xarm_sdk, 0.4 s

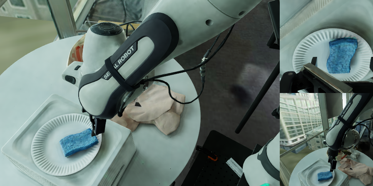R 517 224 239, 12 25 -96, -88 47 1, 87. Camera 168 431 876, 36 -49 -79, -80 -59 0
arm.set_servo_cartesian([517.2, 223.8, 239.0, 179.6, 16.3, -117.9])
arm.set_gripper_position(850)

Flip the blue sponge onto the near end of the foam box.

arm.set_servo_cartesian([520.9, 225.8, 238.5, 179.9, 16.9, -117.7])
